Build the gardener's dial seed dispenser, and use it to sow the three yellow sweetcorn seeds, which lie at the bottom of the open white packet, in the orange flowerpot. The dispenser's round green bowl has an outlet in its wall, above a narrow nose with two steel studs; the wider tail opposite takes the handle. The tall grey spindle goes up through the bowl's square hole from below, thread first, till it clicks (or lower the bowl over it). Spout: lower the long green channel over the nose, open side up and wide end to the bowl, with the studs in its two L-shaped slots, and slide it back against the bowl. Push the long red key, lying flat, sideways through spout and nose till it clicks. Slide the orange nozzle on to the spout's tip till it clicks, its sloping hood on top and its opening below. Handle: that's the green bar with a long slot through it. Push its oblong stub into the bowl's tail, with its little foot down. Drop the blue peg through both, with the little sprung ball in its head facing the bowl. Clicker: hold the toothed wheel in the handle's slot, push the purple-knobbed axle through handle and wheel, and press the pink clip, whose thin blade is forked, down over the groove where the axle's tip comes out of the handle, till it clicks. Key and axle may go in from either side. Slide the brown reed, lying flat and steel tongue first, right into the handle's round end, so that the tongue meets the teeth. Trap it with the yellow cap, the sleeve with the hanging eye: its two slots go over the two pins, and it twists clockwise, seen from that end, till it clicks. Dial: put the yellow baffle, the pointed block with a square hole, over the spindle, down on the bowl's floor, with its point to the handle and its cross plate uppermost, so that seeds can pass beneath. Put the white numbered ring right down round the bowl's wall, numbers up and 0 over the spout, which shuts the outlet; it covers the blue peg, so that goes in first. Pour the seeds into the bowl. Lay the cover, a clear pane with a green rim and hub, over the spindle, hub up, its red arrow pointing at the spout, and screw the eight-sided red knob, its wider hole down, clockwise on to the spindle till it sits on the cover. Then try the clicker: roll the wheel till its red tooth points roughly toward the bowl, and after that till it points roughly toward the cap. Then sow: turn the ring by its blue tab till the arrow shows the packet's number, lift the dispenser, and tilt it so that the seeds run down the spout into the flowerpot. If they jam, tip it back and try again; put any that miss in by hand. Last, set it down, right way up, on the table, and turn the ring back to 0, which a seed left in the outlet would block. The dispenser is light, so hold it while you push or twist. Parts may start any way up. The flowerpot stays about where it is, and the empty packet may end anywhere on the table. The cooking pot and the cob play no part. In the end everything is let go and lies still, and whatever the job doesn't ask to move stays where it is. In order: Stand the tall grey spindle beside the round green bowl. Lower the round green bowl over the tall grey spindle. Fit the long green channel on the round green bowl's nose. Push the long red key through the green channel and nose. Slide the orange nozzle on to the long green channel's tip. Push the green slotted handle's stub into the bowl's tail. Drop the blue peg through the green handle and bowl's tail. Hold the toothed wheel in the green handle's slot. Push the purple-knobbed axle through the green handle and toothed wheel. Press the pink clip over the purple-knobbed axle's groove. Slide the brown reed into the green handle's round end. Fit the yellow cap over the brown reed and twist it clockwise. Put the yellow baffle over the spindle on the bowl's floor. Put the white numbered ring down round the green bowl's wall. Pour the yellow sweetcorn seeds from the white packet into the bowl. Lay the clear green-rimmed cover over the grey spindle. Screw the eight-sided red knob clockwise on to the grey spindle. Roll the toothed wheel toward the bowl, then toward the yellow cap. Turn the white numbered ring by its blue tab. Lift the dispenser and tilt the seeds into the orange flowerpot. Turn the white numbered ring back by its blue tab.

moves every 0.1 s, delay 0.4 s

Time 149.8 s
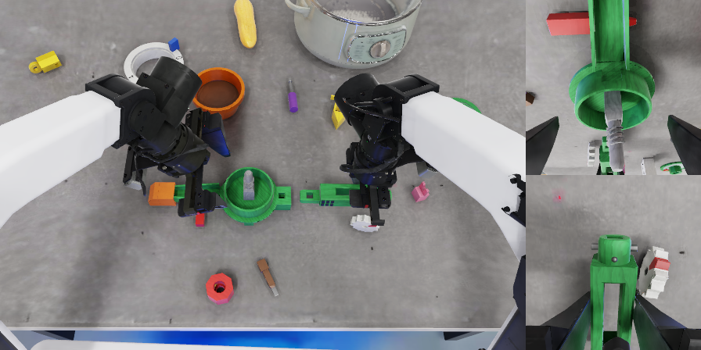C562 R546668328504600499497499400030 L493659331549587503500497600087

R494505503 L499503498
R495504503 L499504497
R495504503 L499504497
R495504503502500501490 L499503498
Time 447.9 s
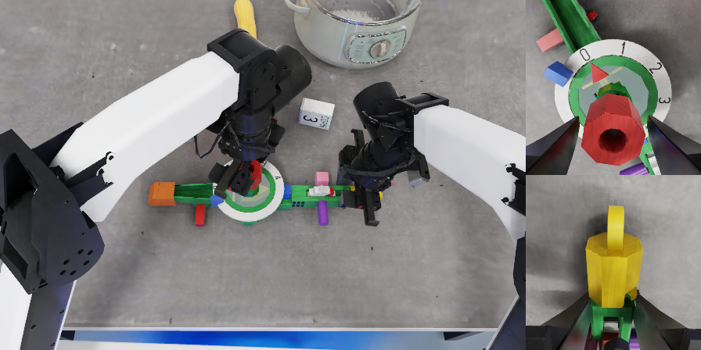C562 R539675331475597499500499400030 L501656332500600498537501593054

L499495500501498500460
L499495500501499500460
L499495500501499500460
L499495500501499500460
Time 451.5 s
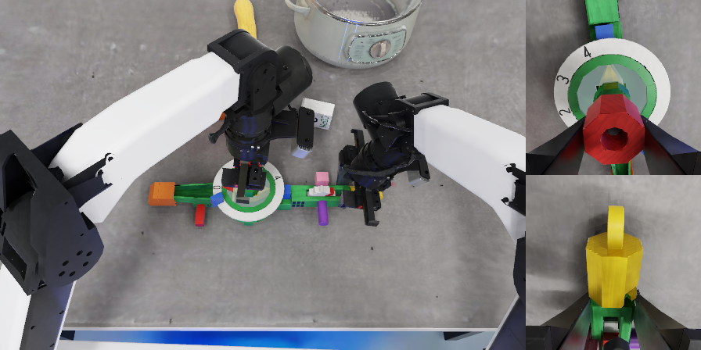C562 R539675331475597499500499400030 L501656329497600501482500402040

L503503499499561500490
L503503499499561500490
L502503499499560500490
L501504499499560500490
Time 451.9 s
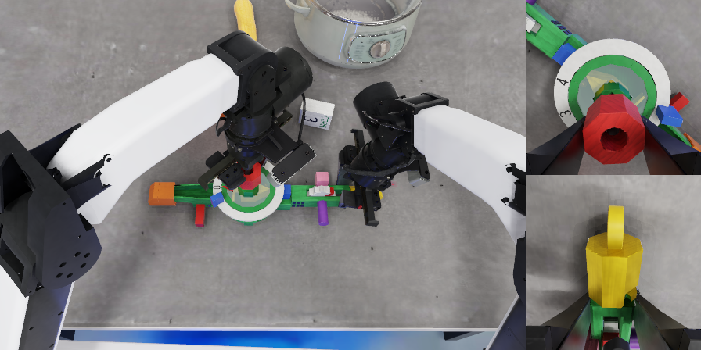C562 R539675331475597499500499400030 L500656329498600502421500438040

L501504499499560500490
L501504499498561500490
L501504499498539500490
L500504499498518500490
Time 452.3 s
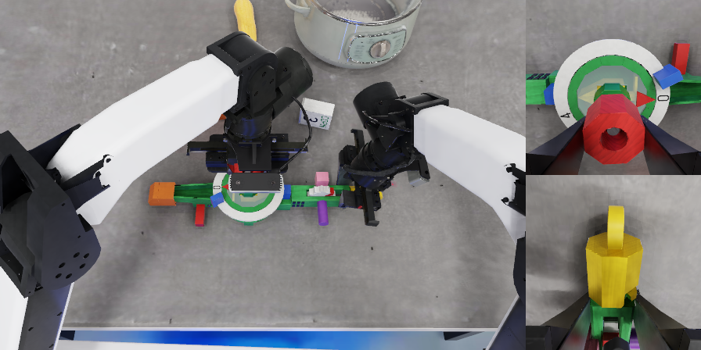C562 R539675331475597499500499400030 L499656330499600502400499507040

L500504499498505500490
L500504499
L500504499
L500504499
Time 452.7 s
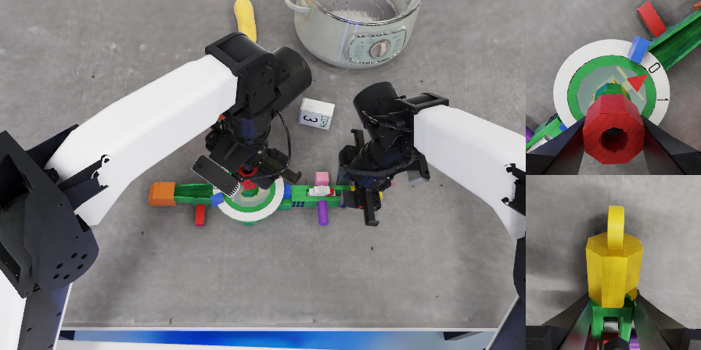C562 R539675331475597499500499400030 L500656331500600502421499561040

L500504498
L500504498
L500504499
L500504499
L500504499
L500504498
L500504498
L500504499
L500502500
L500500500500500500490
L500501500500500500515
L500501500500500500515
L501501500499500499514
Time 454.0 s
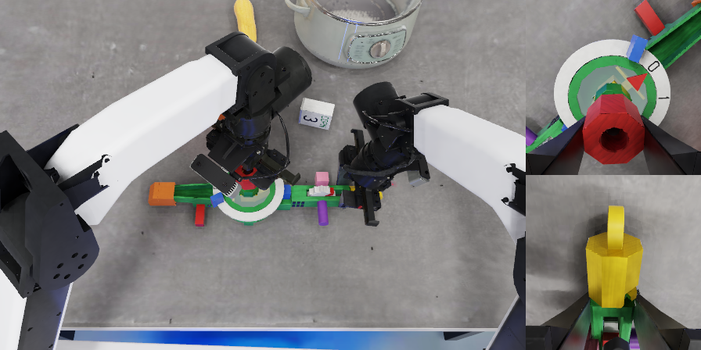C562 R539675331475597499500499400030 L500656331500600502423499563040

hold
hold
hold
hold
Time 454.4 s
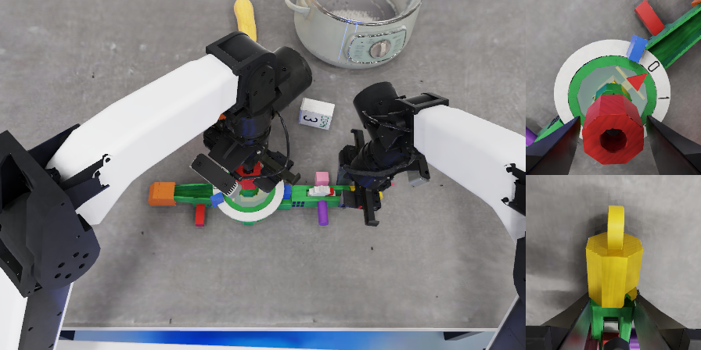C562 R539675331475597499500499400030 L500656331500600502423499563053

L500497499
L500494498499499500500
L499495498499476500500
L499498498499454499500
L500500498499440499500
L500500498499437499500
L500500498499436499500
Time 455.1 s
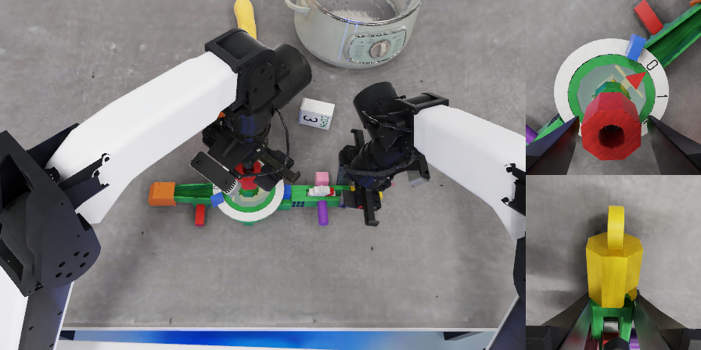C562 R539675331475597499500499400030 L500655331500600501420499560054

L501500499499436499500
L501500499499435499500
L501500498499435499500
L501500498499436499500
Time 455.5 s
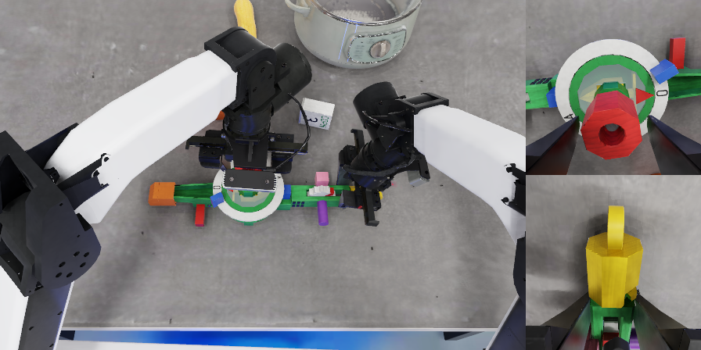C562 R539675331475597499500499400030 L499655330500600501400500496054

L502500499500436498500
L502500500500436498500
L502500500500435498500
L502499500500435498500
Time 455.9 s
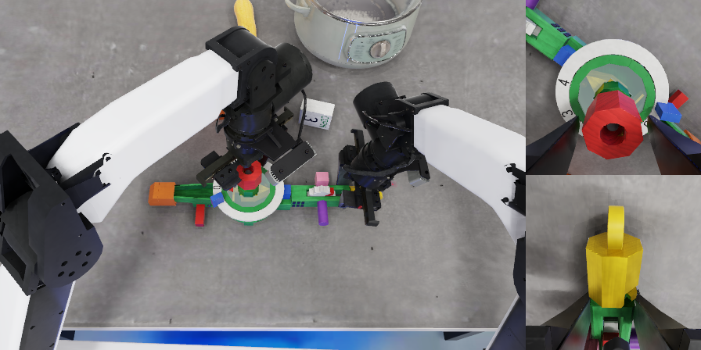C562 R539675331475597499500499400030 L500655329499600501432500427054

L502499500500435498500
L502499500500436498500
L502499501500436498500
L502499501500435498500
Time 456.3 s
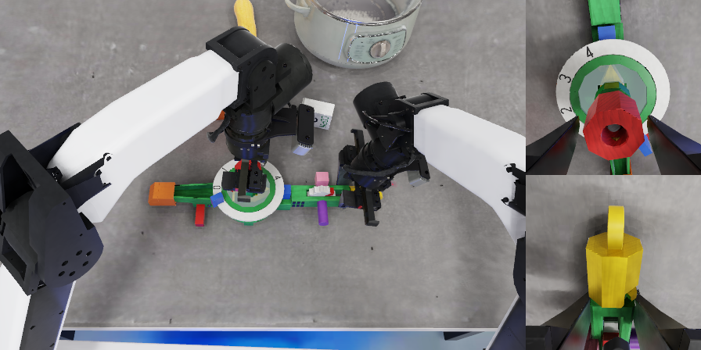C562 R539675331475597499500499400030 L501655329498600500503500400054

L503499501500435498500
L503499501500435499500
L502499501500436499500
L501500502500436499500
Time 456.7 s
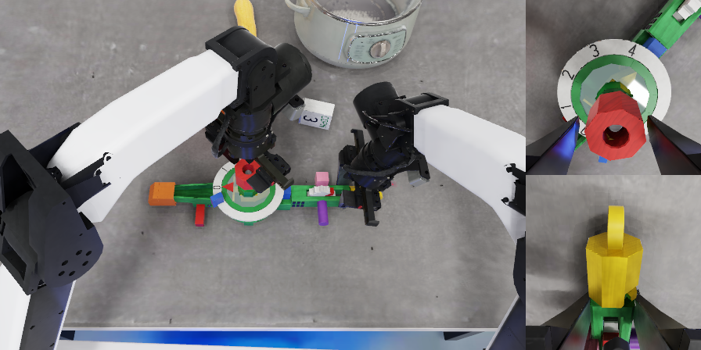C562 R539675331475597499500499400030 L502655330498600500566501425054

L501500502501436499500
L501500502501435499500
L501499502501435499500
L501498502501435499500
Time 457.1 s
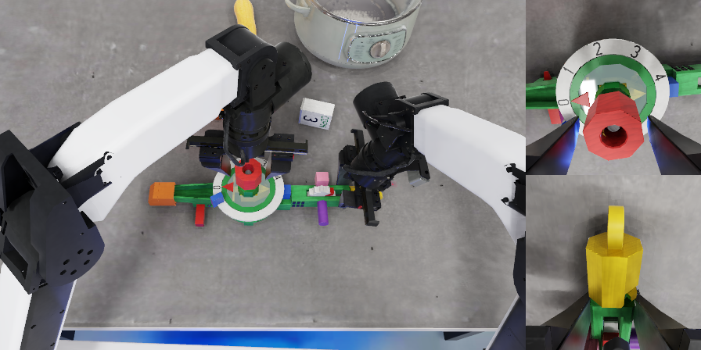C562 R539675331475597499500499400030 L502655331499600498600501503054

L500499501501436500500
L500499501501435500500
L500499501500435500500
L500499501501458500500
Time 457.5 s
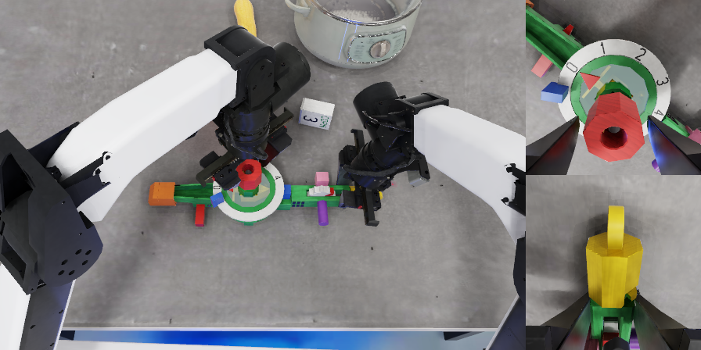C562 R539675331475597499500499400030 L501655332501600498568501573054

L500499501501481500500
L500499501501495500460
L500500500501498500460
L500500500501499500460
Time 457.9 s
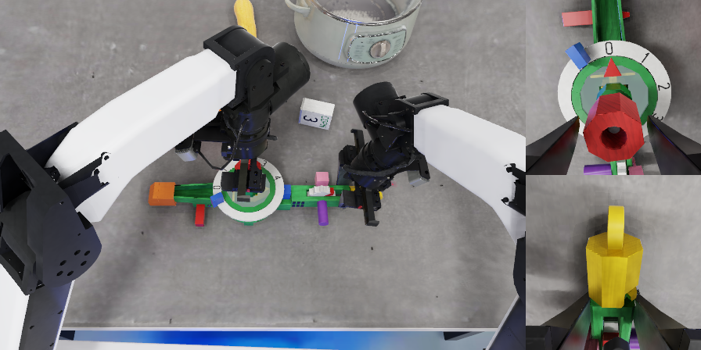C562 R539675331475597499500499400030 L500655331501600499500501600054

L500500500501499501460
L500500500500499501460
L499500500501500501460
hold
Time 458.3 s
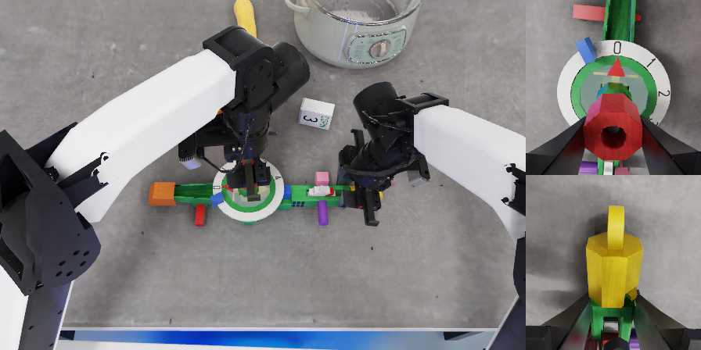C562 R539675331475597499500499400030 L500655332501600499490501600040

hold
hold
hold
hold
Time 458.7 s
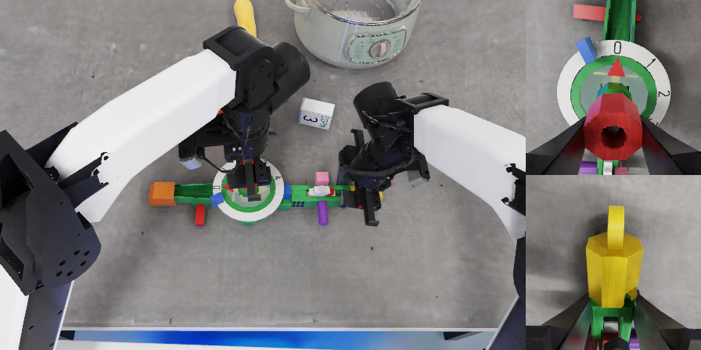C562 R539675331475597499500499400030 L500655332501600499490501599040

hold
hold
hold
L500500500500520500490
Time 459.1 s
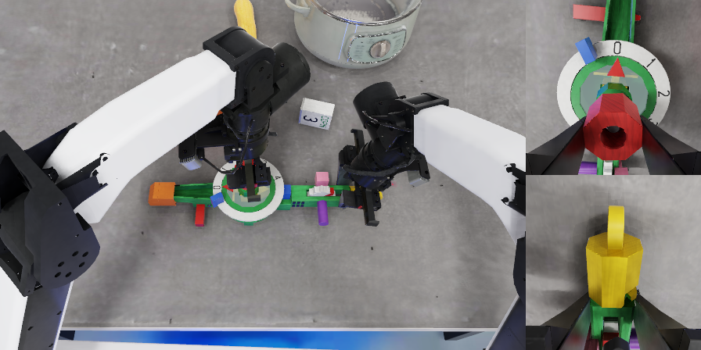C562 R539675331475597499500499400030 L500655331501600500490501599040

L500500500500541500490
L500500500500555501490
L500501500500559501490
L500501501500560501490
L500501501500561500490
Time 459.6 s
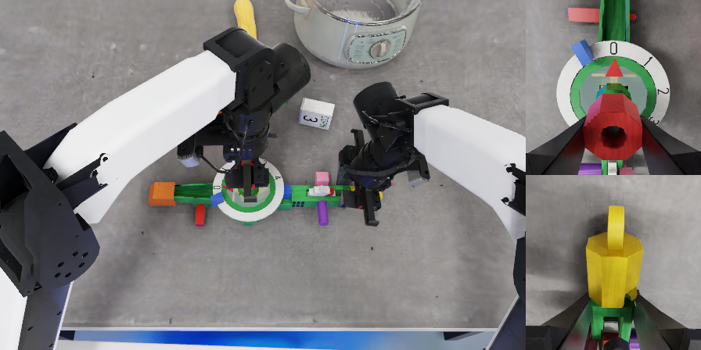C562 R539675331475597499500499400030 L500655332501600500503500600040

L500501501500561500490
L500502501500561500490
L500502501500560500490
L501502501500560500490
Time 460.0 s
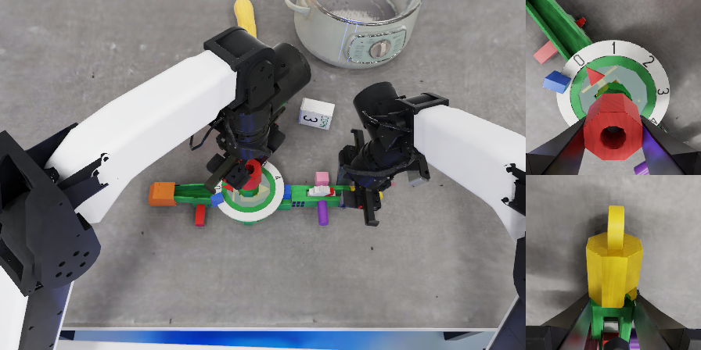C562 R539675331475597499500499400030 L501655332500600499567500574040

L501503501500560500490
L501503501500561500490
L502503502500561500490
L502503501500560500490
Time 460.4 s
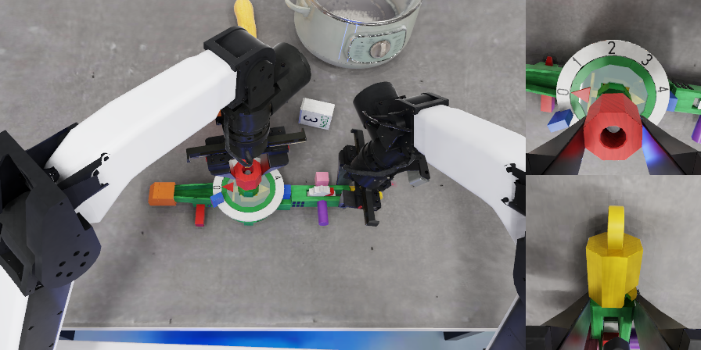C562 R539675331475597499500499400030 L502655331500600499598500518040

L502504501500560500490
L502504501500561500490
L502504501500561500490
L502504500500561500490
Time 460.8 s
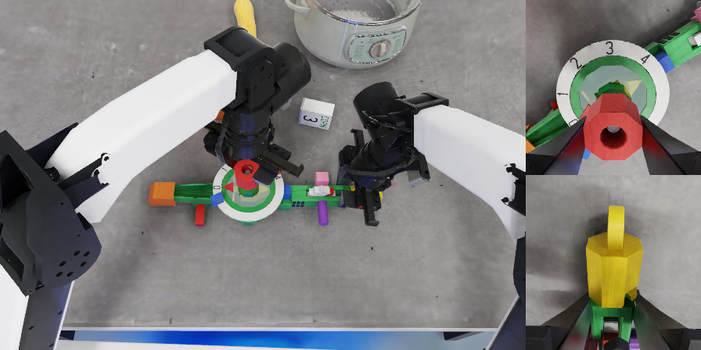C562 R539675331475597499500499400030 L502655330499600500580500440040

L502505500499560500490
L502505500499560501490
L502505500499561500490
L502505500499561500490
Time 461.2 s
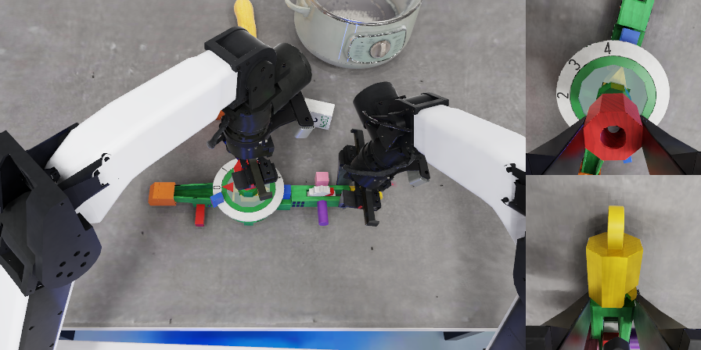C562 R539675331475597499500499400030 L502655329499600500528501404040

L502506499499561500490
L502506499499560501490
L502506499499560501490
L501506499498561501490
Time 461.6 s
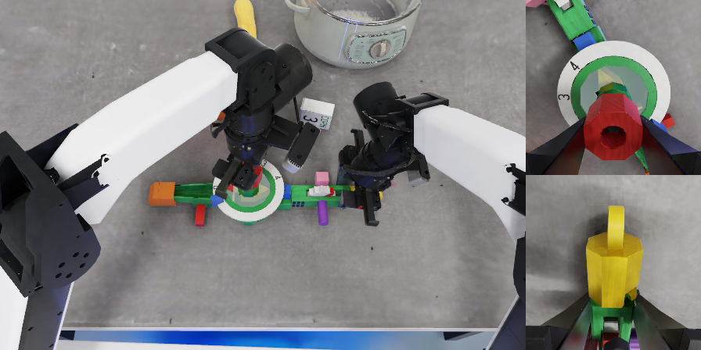C562 R539675331475597499500499400030 L501655329499600502449501414040

L501507499498561501490
L501507499498561501490
L501507499498560501490
L501507499498560501490
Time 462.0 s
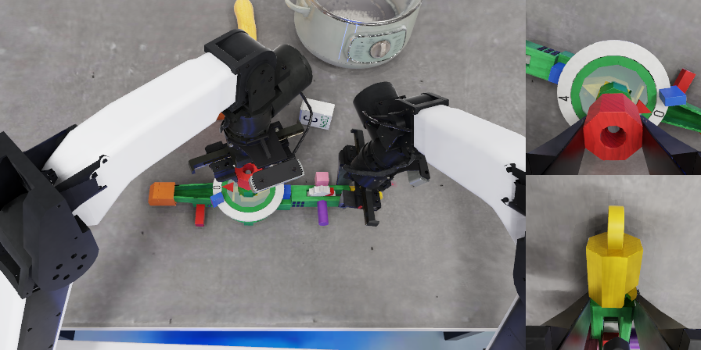C562 R539675331475597499500499400030 L500655330500600502404501471040

L500507499498539500490
L500507499498518500490
L500507499498505500490
L500507499
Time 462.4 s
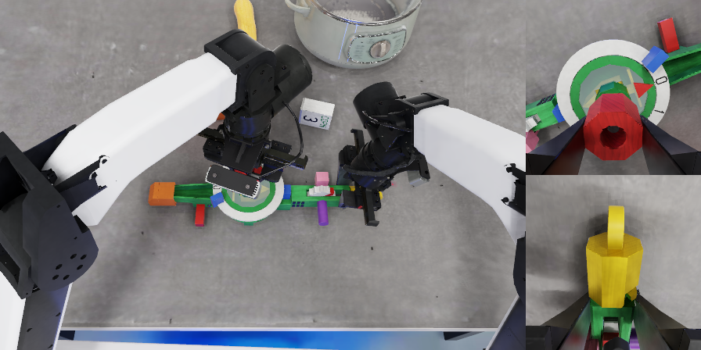C562 R539675331475597499500499400030 L500655330500600502410499543040

L500507499
L500507499
L500507499
L500507499
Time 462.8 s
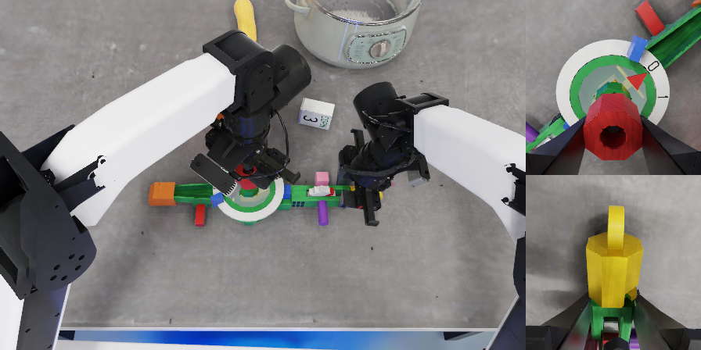C562 R539675331475597499500499400030 L500655331501600502422499563040

L500507499
L500507499
L500507499
L500507499
L500507499
L500504500
L500501500500500500490
L500501500500500500516
L500502500500500500516
L500502500499500500513
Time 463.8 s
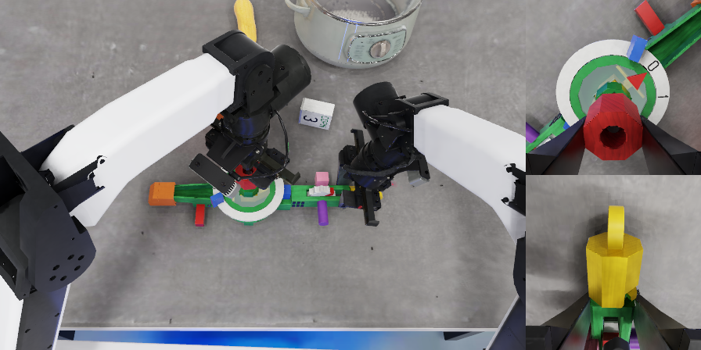C562 R539675331475597499500499400030 L500655331501600502423499563040

hold
L502498500
L501497500
L501497500
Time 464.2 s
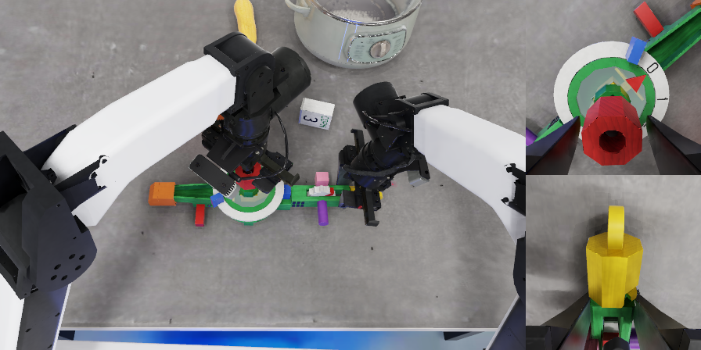C562 R539675331475597499500499400030 L499656331500600502423499563053

L501496499
L501495499498499500500
L501495499498477499500
L500497498499455498500
L500498499499441498500
L501497500500437498500
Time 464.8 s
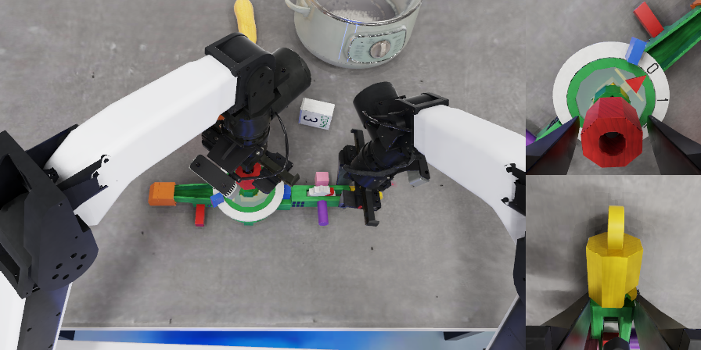C562 R539675331475597499500499400030 L499656331500600502423499563054

L502497500500435498500
L502498499500435498500
L502498499500436497500
L502497499500436497500
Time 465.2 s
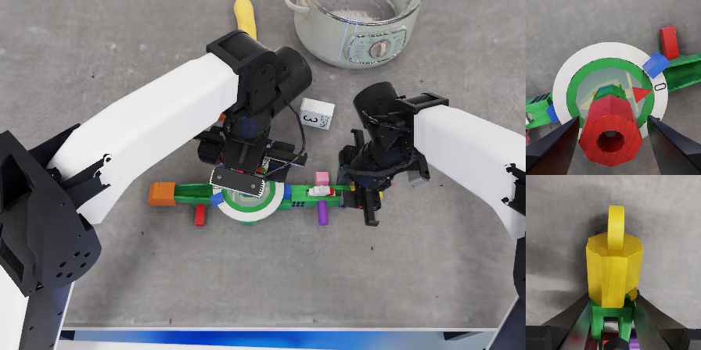C562 R539675331475597499500499400030 L499655330498600501401498517054

L503497499500436497500
L503497499500436497500
L504497499500436497500
L504497499500436497500
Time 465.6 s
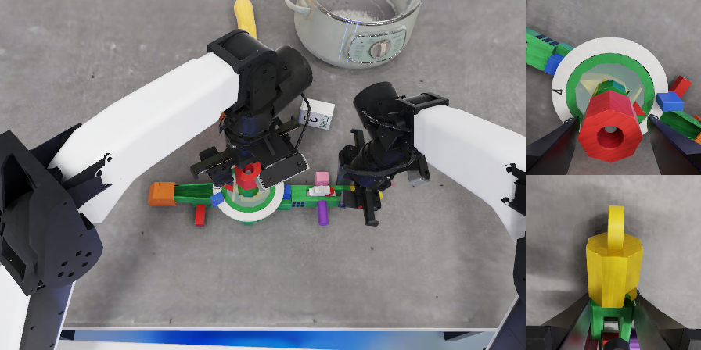C562 R539675331475597499500499400030 L499656330497600502419499442054

L504497500500436497500
L504497500500436497500
L504497500500435497500
L504497501501435497500
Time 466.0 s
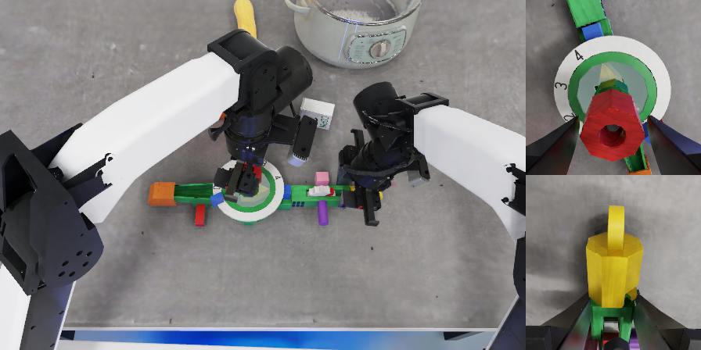C562 R539675331475597499500499400030 L500656329496600501483500401054

L504497501501436496500
L504497501501436496500
L504497501501435497500
L504496502501435497500
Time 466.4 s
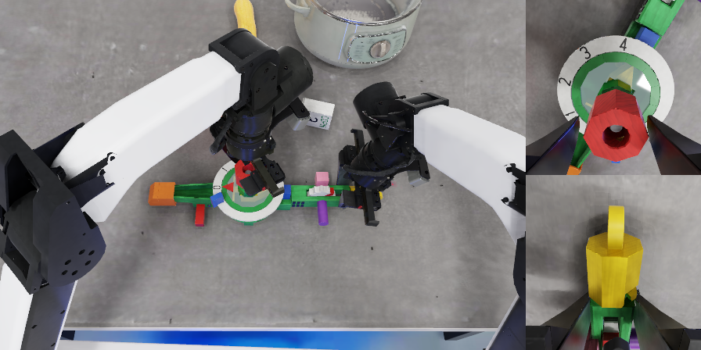C562 R539675331475597499500499400030 L501656330496600500558502419054

L504496502502435497500
L504496503502435497500
L503496502502435497500
L503496502501436497500
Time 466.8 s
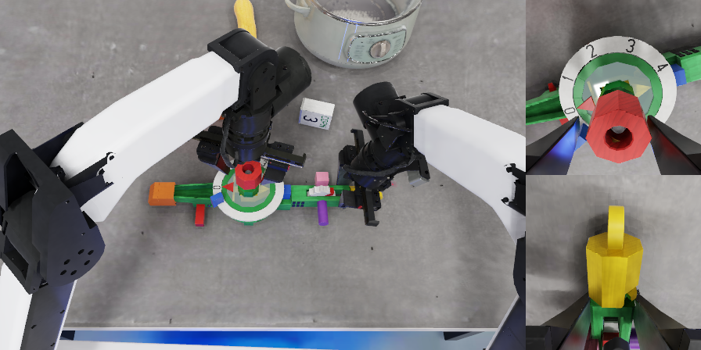C562 R539675331475597499500499400030 L501656330497600498596503473054

L503496502501436497500
L502496502501436498500
L502497502501435498500
L502496502501435498500
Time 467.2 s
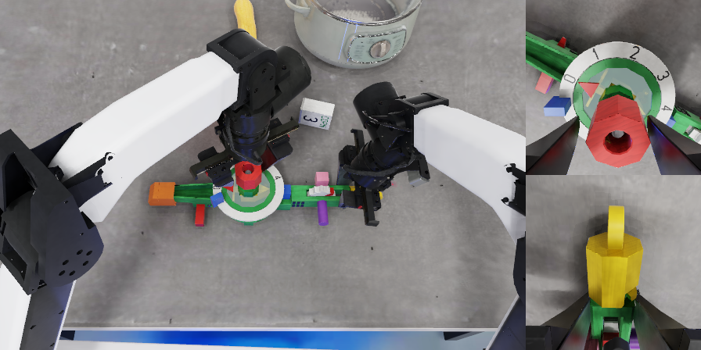C562 R539675331475597499500499400030 L501656331498600499581502558054

L502496501501458498500
L501496501501481499500
L501497500501495499460
L501497500501498499460
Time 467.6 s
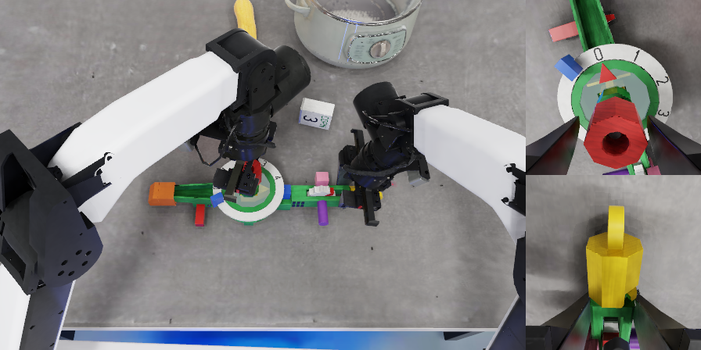C562 R539675331475597499500499400030 L500656332499600499517501599054

L502497501501499499460
L502497501500499499460
L501497501500500499460
L501497500500500499460
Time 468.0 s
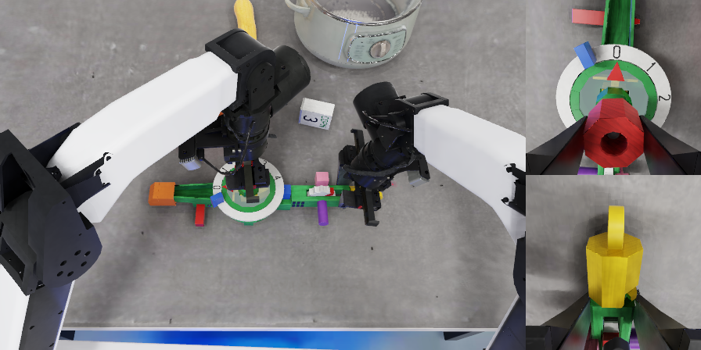C562 R539675331475597499500499400030 L500656331499600499491501600040

L501497500
L501497500
L501497500
L501497500
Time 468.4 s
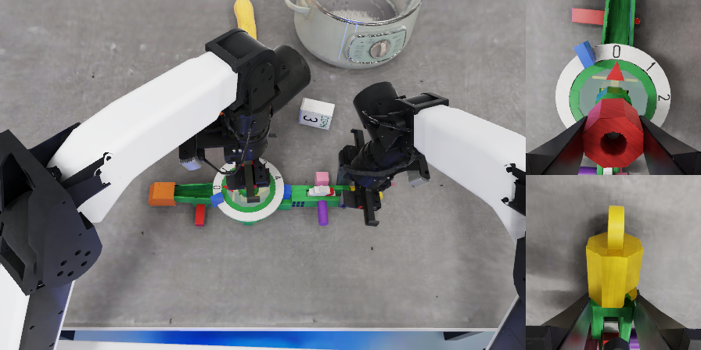C562 R539675331475597499500499400030 L500656332499600499490501600040

L501497500
L501497500
L501497500
L501498500
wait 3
L500500500500521500490
L500500500500542500490
L501500500500555500490
L500500500500559500490
L500501501501560501490
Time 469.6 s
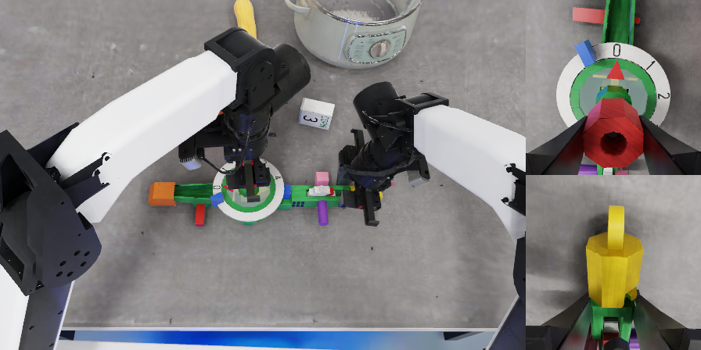C562 R539675331475597499500499400030 L500655332500600499493501600040

L501501500501560501490
L501502500500560501490
L501502500500561501490
L501502500500561501490
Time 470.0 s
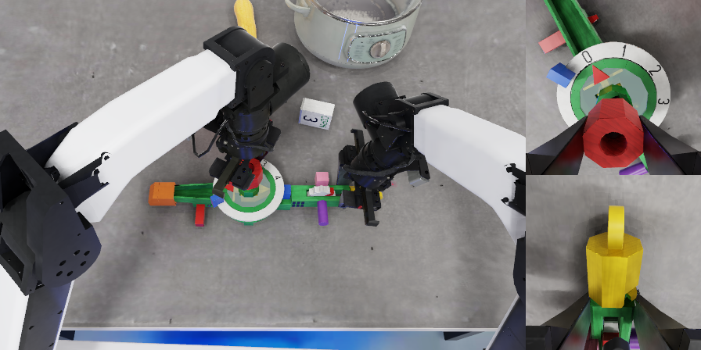C562 R539675331475597499500499400030 L501655332500600499545501589040

L501502500500561501490
L501502500500561501490
L501502500500561501490
L501502500500561501490
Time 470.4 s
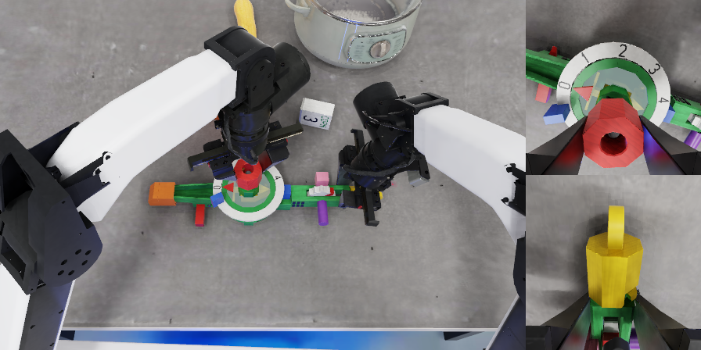C562 R539675331475597499500499400030 L502655332500600499593501536040

L501503499500561501490
L500503500500561501490
L500503500500561501490
L500502500500560501490
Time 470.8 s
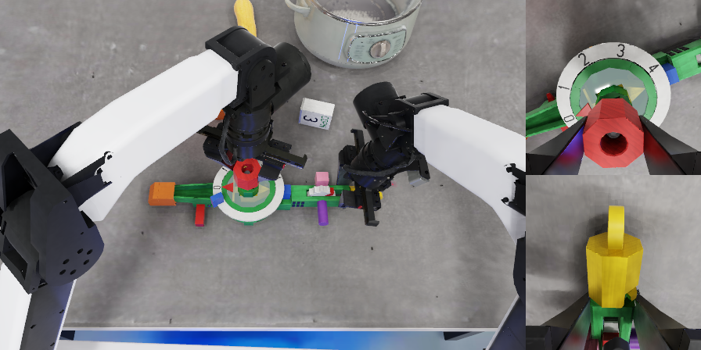C562 R539675331475597499500499400030 L502655331499600499590500456040

L500503500501560501490
L500503500500560501490
L500503500500561501490
L500503500500561501490
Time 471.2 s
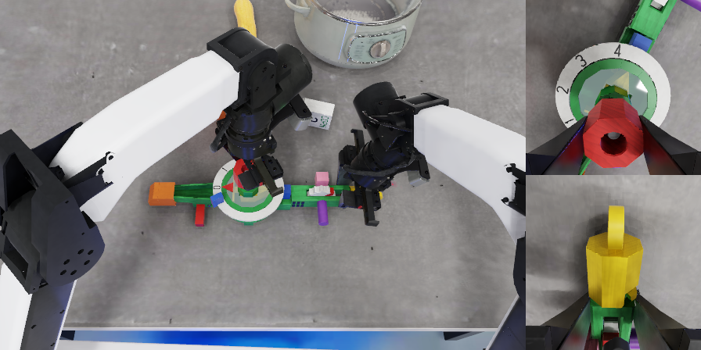C562 R539675331475597499500499400030 L502656330499600499537500407040

L500503500500561501490
L500504500500560501490
L500504500500560501490
L500504500500560501490
